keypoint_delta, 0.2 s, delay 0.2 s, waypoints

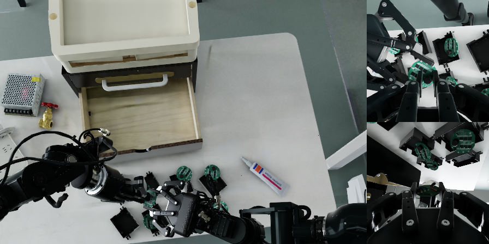R -82 940 110, -78 53 33, -30 14 -94, 43. L -102 932 114, 56 81 -14, -82 54 -19, 19. Camera 1048, 0 95 32, 100 0 0

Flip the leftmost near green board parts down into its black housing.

R501500500496501491502499507 L492485502501498499494504498
